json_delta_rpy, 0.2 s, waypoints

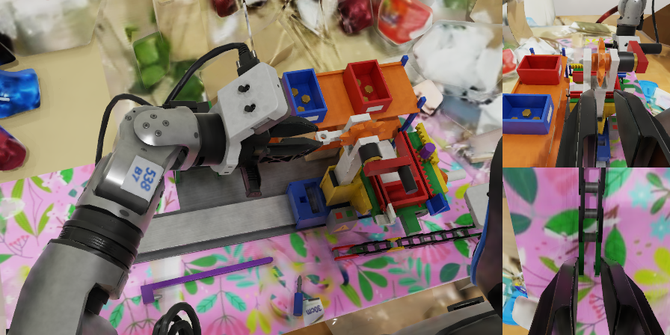R 176 -251 13, 4 27 -96, 100 -7 2, 15. L 269 6 211, -4 -96 -28, -100 4 0, 14. Camera 20 194 715, 40 -21 -89, -28 -95 10

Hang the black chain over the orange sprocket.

{"right": {"position": {"x": -10.2, "y": 3.3, "z": 0.0}, "rotation": {"roll": -0.5, "pitch": 0.2, "yaw": 0.9}, "grip": 0.04}, "left": {"position": {"x": -0.1, "y": 0.1, "z": -0.3}, "rotation": {"roll": 0.0, "pitch": 0.1, "yaw": 0.1}}}
